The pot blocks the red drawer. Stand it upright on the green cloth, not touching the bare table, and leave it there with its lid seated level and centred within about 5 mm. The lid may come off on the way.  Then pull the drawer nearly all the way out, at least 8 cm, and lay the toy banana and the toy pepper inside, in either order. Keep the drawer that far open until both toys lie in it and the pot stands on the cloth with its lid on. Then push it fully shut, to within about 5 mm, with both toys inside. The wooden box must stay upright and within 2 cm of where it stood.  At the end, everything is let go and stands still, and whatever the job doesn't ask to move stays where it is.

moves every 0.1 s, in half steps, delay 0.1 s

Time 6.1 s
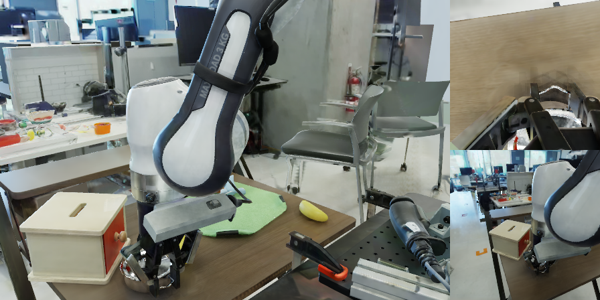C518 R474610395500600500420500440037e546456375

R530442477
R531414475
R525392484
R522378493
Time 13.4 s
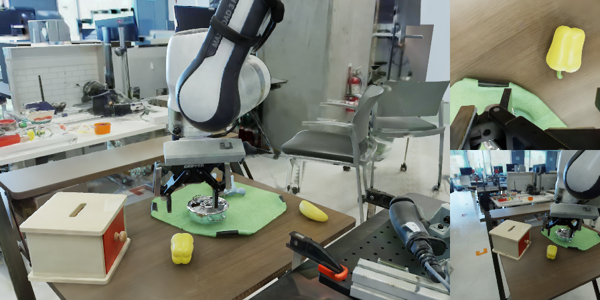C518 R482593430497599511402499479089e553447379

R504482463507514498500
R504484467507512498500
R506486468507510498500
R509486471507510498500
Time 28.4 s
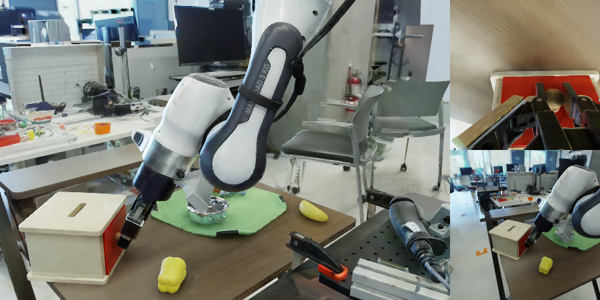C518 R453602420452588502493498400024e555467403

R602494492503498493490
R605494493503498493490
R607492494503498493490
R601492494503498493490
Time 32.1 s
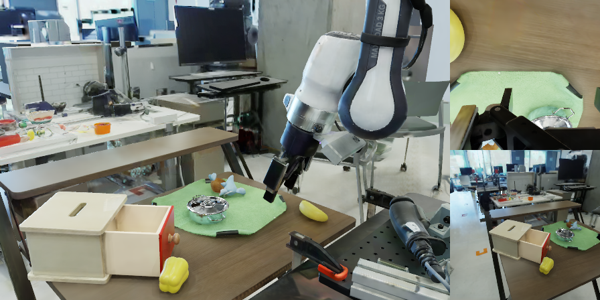C518 R532590448475595518437499422088e582437401

R576506553494530493500
R574506552494528493500
R567506547495524496500
R557506541495522496500
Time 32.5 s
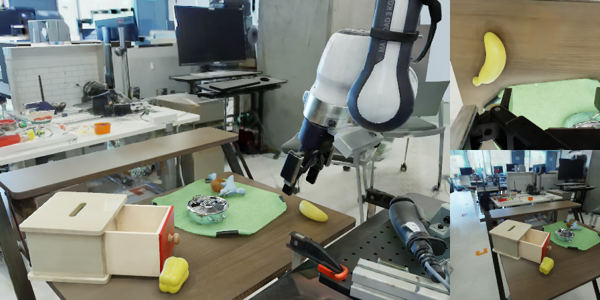C518 R542590455480596520429500430088e586436403

R545508534494518498500
R534508528496516499500
R524508522496512499500
R514508518496510500500
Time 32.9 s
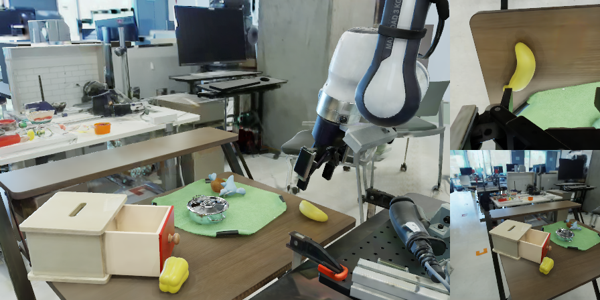C518 R550590459483597520423500436088e590435404

R509508516496508500500
R507508516496508500500
R504508517497508501500
R502508516498508499500
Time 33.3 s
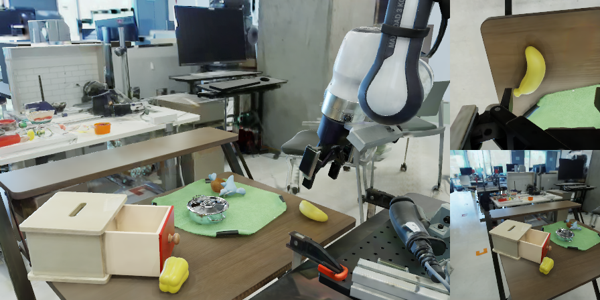C518 R553590461485597520421500438088e591435404

R504508517498508499500
R504508517496508499500
R502508516498506499500
R499508515
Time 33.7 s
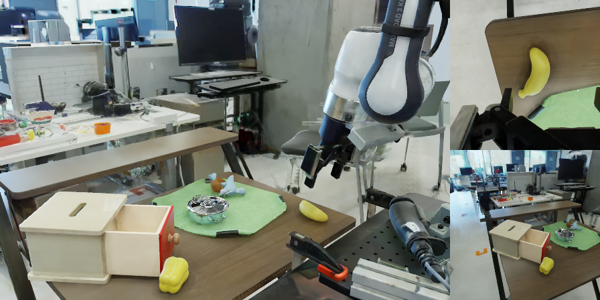C518 R555590461486597520420501440088e592435404

R495508513
R493510512
R493510512
R494510510
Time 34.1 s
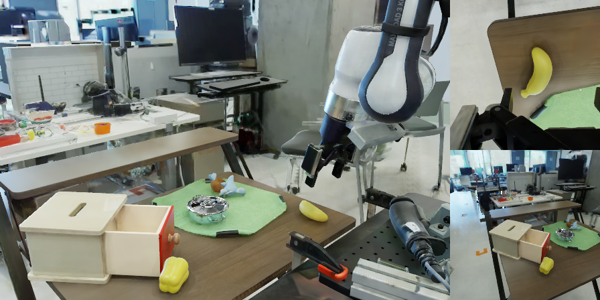C518 R555590462486597520419501441088e592435404

R491510507
R492510503
R497510503
R499508502
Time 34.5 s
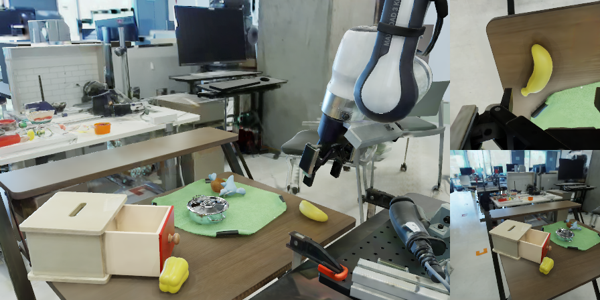C518 R554591463486597520419500442088e592435405

R501506503
hold
hold
hold
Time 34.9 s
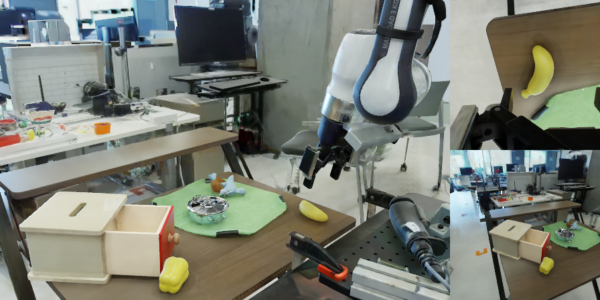C518 R554592463486597520419500441088e592436406

hold
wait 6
R495516509500500500486
R489532517500500500486
R486556520500500500472
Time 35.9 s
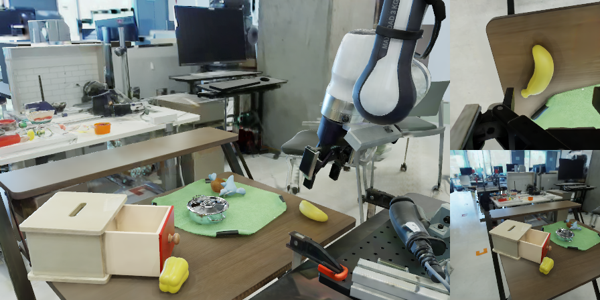C518 R554593464486597520419500441074e591438408

R482576523500500500482
R484584520500498500483
R486586518500498500493
R492578516
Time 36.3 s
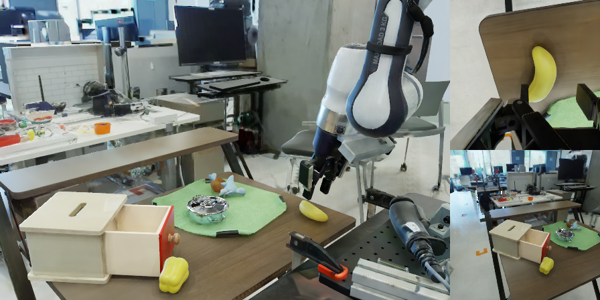C518 R552601465486597518419499442056e588444412

R497570514
R499552513
R499536508
R499524508
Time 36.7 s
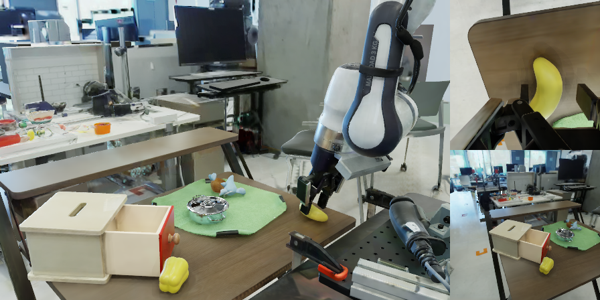C518 R552610466485597518419498442056e585451416

R500516506
R502510507
R502508505
R502508505
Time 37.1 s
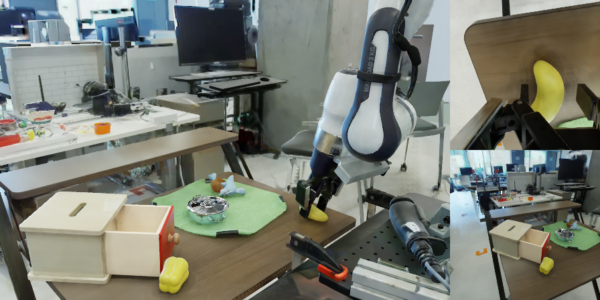C518 R551611466485597518419498441056e584453417

R503508503
R503508503
R502506501
R501506503503500499460
R501504503503500499460
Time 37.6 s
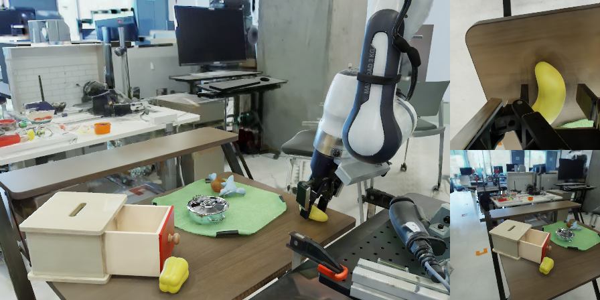C518 R552611466485597518419499441053e583453417

R501504503503500499460
R501504503503500499460
R500504500502500501469
R500504500500500500472
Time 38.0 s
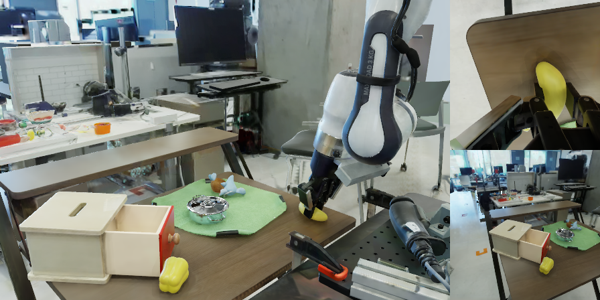C518 R552611466486597520419500441028e583453416

R501504498500500500473
R501504498498502499473
R501484498
R501464498
R494432493
R487400489
R475384475
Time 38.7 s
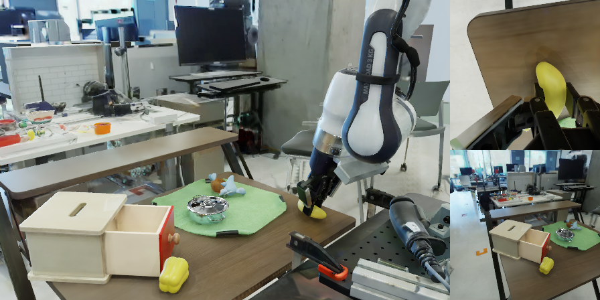C518 R549606468485597521419500441027e583449413

R467378464
R473394459
R481414460
R498442467
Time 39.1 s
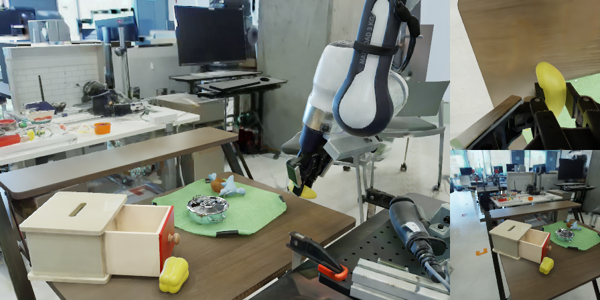C518 R543593465484597521419500441027e586441408

R507462475
R512476479
R513482483
R512482485
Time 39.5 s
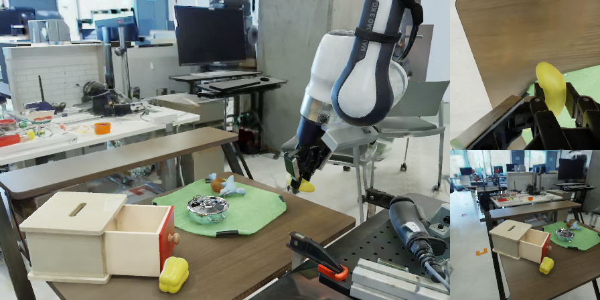C518 R543592464485597520419500441027e587438405

R511482487
R509482488
R507484492
R504490495
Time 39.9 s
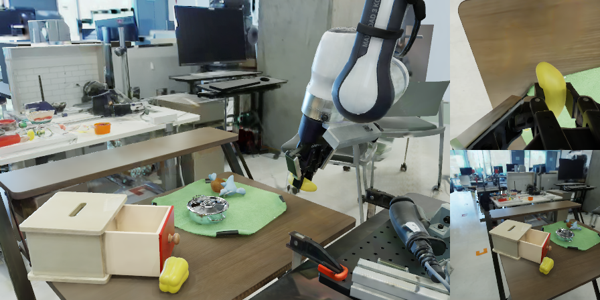C518 R544590463486597519419500442027e588436404

R501496498
hold
R497504501
R497504501
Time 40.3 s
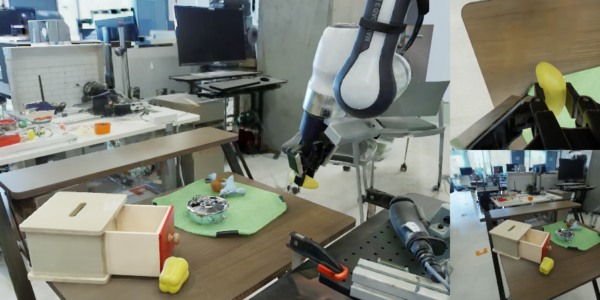C518 R544589462486597519419500442027e589435403

R499504502
R499504502
R499504502
R499504502
R499504502
R499504502
R483502494499494497490
R467498485498488495490
R444490472495482490490
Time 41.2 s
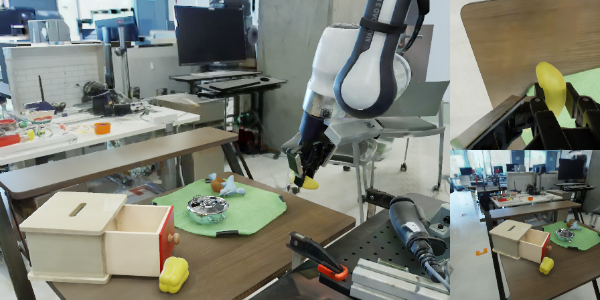C518 R542589460487598517421500439027e588435403

R426484465494478487490
R420478463495476485490
R416472461496472483490
R417470459496472483490
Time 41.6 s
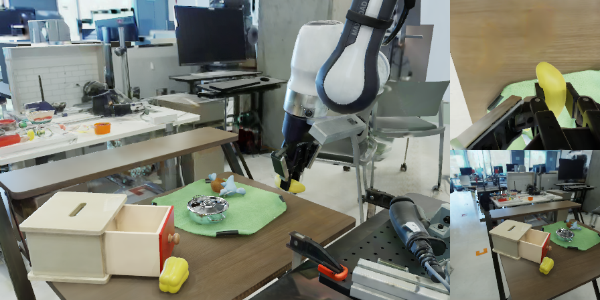C518 R531588453492599512428503431027e586434401

R421470461496472483490
R419472460494470483490
R418474458492470482490
R418476458491472484490
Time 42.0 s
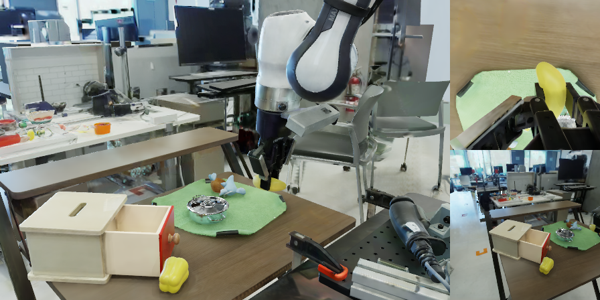C518 R521585448498600509437506422027e583434398

R415476454489470483490
R411480453489470483490
R411484453488470482490
R408490450486468482490
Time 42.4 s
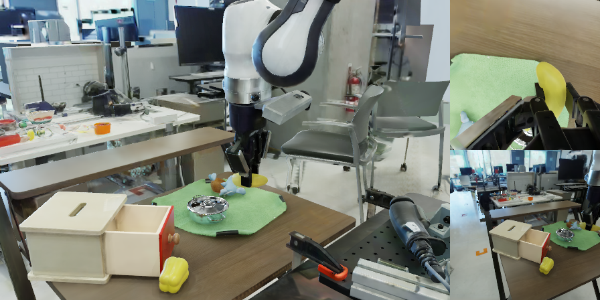C518 R510580442507599507450510414027e579434396

R406492449485468483490
R404494448483466483490
R402494447482464480490
R401494445482464480490
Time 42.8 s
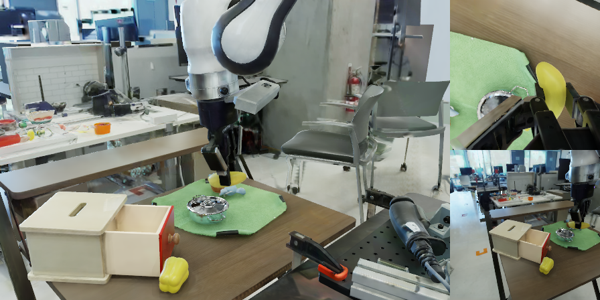C518 R499577435517598505466510407027e573438395

R398494443482466480490
R402496443481468482490
R400498442481470482490
R398500441480472484490
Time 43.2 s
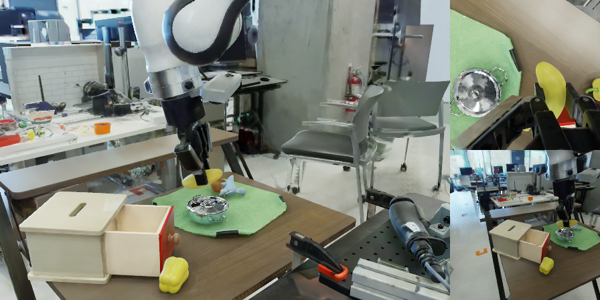C518 R486574428528596504484508402027e564445395

R400502442482472485490
R403514446482474486490
R407524451482476486490
R419546465485482490490
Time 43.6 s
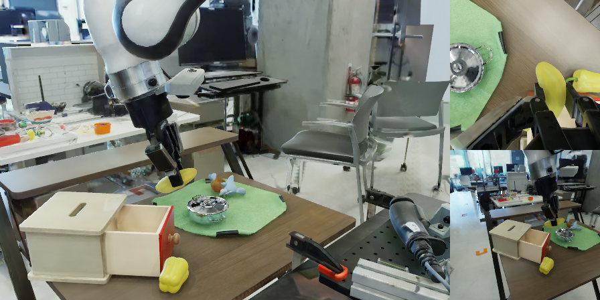C518 R476573423534594503495505400027e557453394

R430562477487488495490
R439570485491492501490
R445568492493494502490
R447562492497494503490
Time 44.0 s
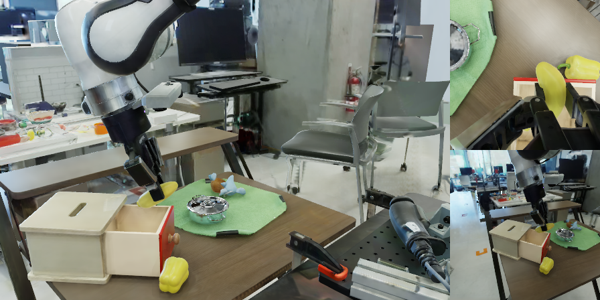C518 R469581421535594500497501400027e550464394

R443556493498494506490
R443552491498492510490
R443550491498492516490
R448550491498492521490
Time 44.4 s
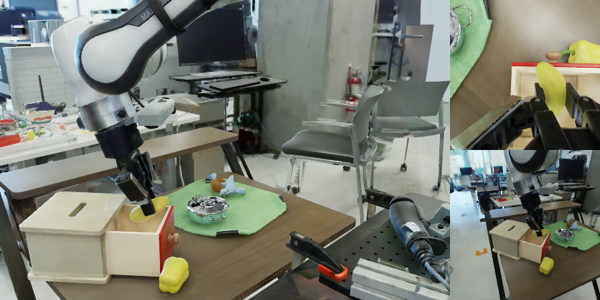C518 R464588422532595499497500400027e548471395

R456550492500492522490
R467550492499492519490
R480550490500492517490
R490540488500492511490
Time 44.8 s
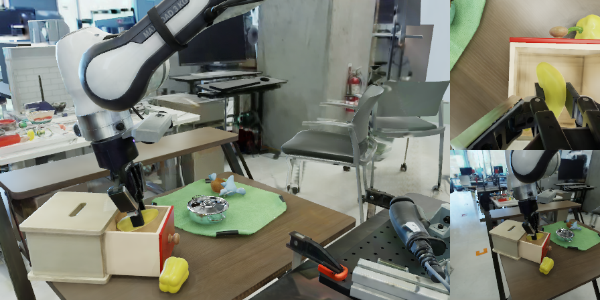C518 R459595422523597500497500400027e547474396

R494530487500494506490
R495520485500494504490
R493516484500494504490
R495514485500494504490
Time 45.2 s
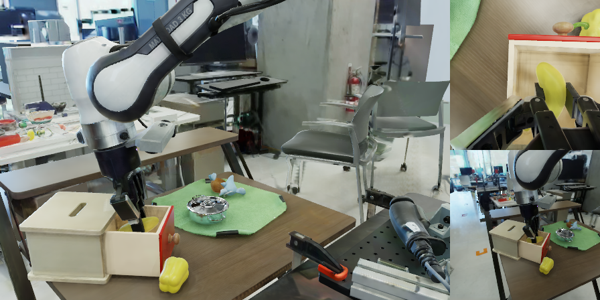C518 R459597422522598500498500400027e547474396

R497512486500494504490
R497510486500494504514
R496508488499494504511
R501488487499494502511
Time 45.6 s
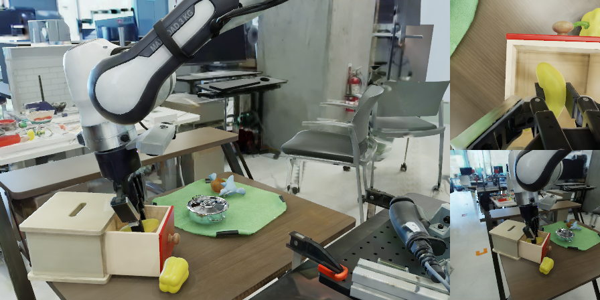C518 R459597422521598500498500400034e547474396

R505470487
R510450485
R515436482
R521424478
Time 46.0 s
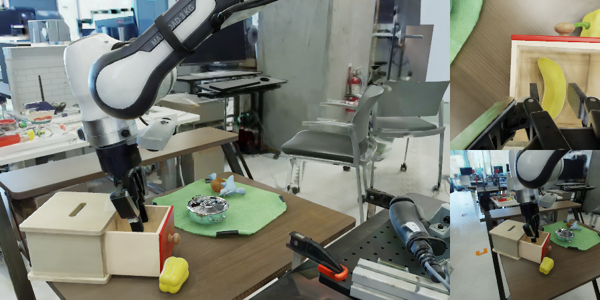C518 R459593423520598501498501400038e549471396

R527418474
R531426465497502501508
R534436457499508504508
R532460450502522507525
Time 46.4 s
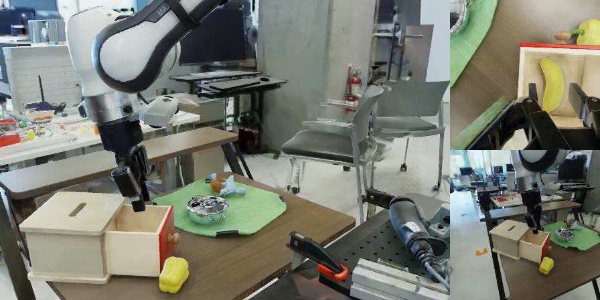C518 R461582424520598503497503400046e552462395

R527480446505534510519
R523496447508540514535
R521504450509544516525
R522506453511546515521
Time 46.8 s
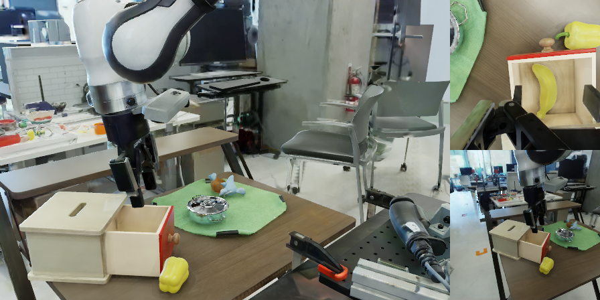C518 R464581419515599504479507403078e555455393

R522504455513548516511
R520500454514546514500
R517498455514540514500
R515496461513532511500
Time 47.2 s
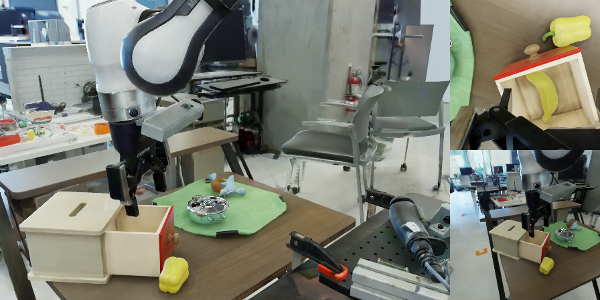C518 R466583414510599508454512412089e556450390

R515496467511528511500
R515496472511524511500
R514496475509520510500
R510496478508516507500
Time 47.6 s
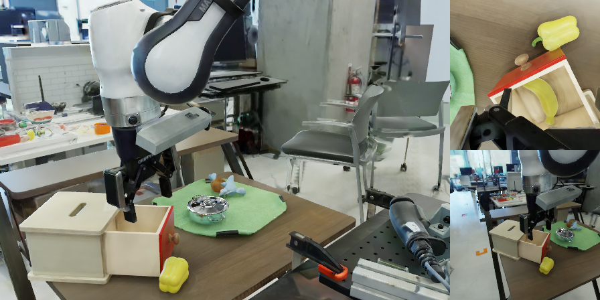C518 R467583411508599511443513419089e556448387

R510494480508514507500
R506494485507508505500
R505494487505504504500
R502494490
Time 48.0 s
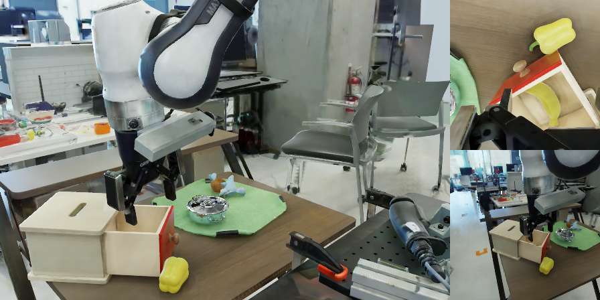C518 R468583410507599512438514423089e556447385

R501494492
R499494491
R500494489
R500494489
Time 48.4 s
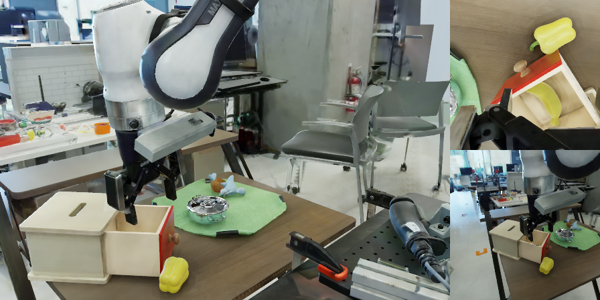C518 R468583410506599513437514423089e556446384

R502496490
R502496494
hold
hold
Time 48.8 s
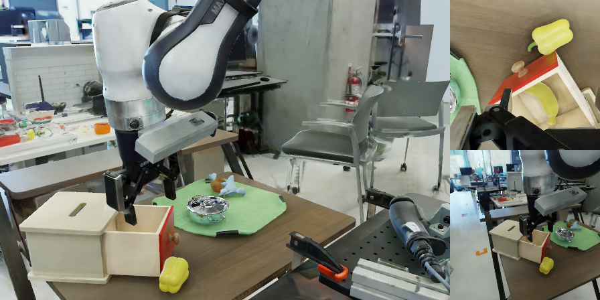C518 R468582409505599515438515423089e556445382

hold
hold
R497504497
R497502497
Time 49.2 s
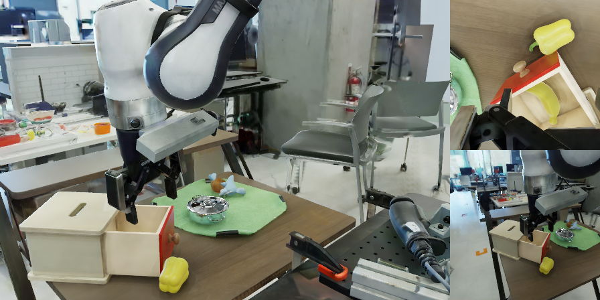C518 R468582409506599514438515423089e556445382

R499502497
R498502499
hold
hold
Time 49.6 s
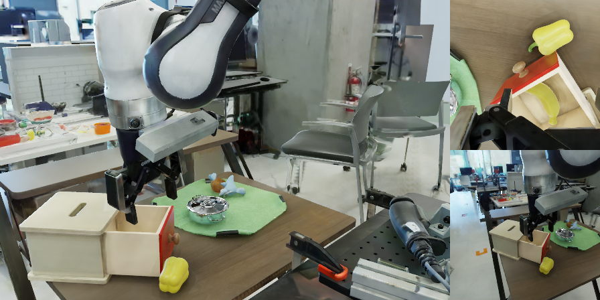C518 R468582409505599514437514424089e556445382

R500504496501504503500
R499506491503510503500
R505510482506520507500
R507512477510530508500
R512514470513538509500
R514510469517544511500
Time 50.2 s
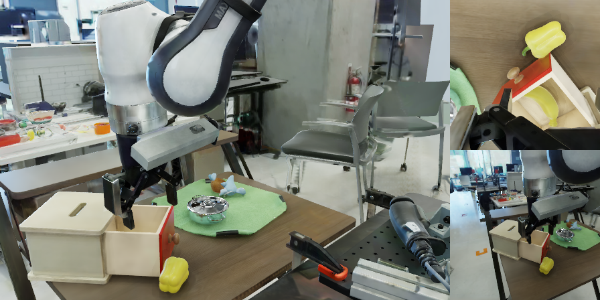C518 R468585405503599515427513433089e555445379

R518506470521546512500
R518504475523546513500
R519502477523548513500
R519500479521548512500
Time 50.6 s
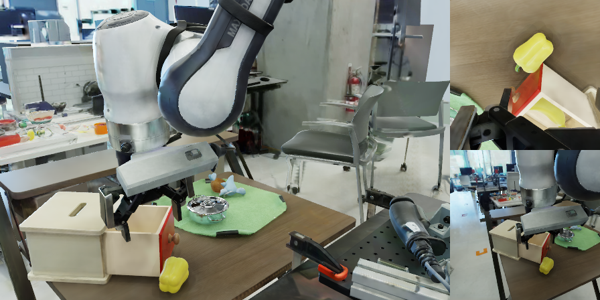C518 R470587400502597522412513453089e553444372

R518500481521548512500
R517500483521548512500
R515500484523546513500
R514502486522546515500
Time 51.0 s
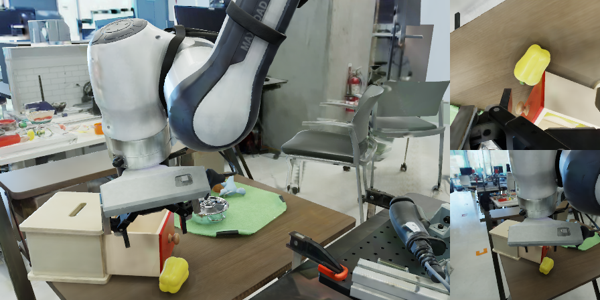C518 R472589396503596529403510478089e551444365

R514504486523546513500
R513508488521548512500
R514512492522546510500
R513516499522542510500
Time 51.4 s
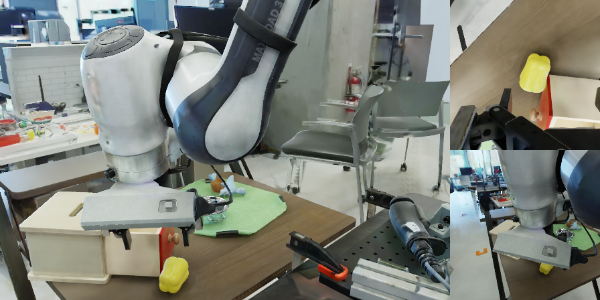C518 R473589392504593535400503503089e550444358

R511540511518530505482
R511560521515518501482
R509572533511508500477
R499574540509502499487
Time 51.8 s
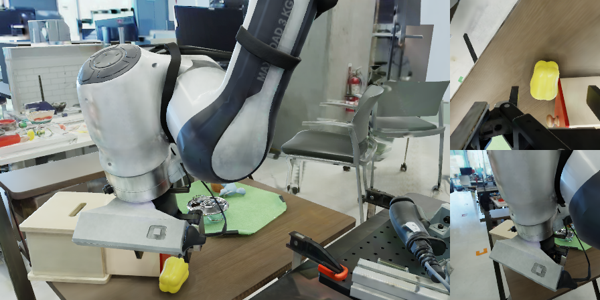C518 R477595392508592539401501517071e548447355

R491570539508500501491
R487566538506498500500
R486560535506498502500
R485556533506498502500
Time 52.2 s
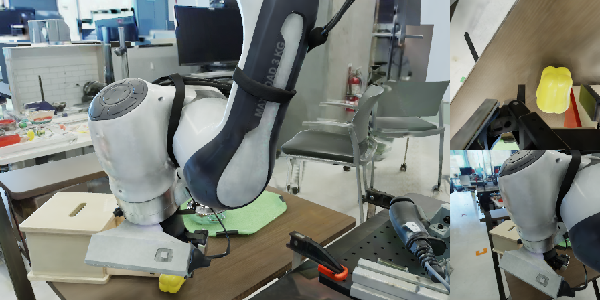C518 R478604396508591540402501518062e544453355

R487544527506498502500
R488534521
R487524517
R488518515
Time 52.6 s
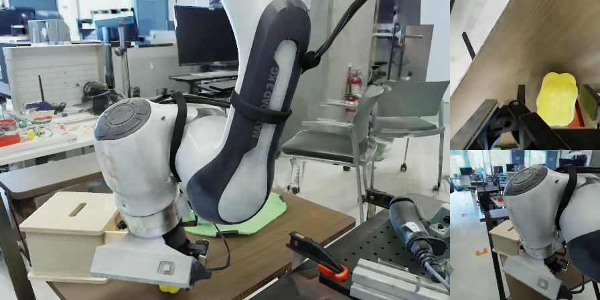C518 R478608398508591540402501518062e542457355

R489514513
R489514513
R491512512
R491512512
R491512512504496501460
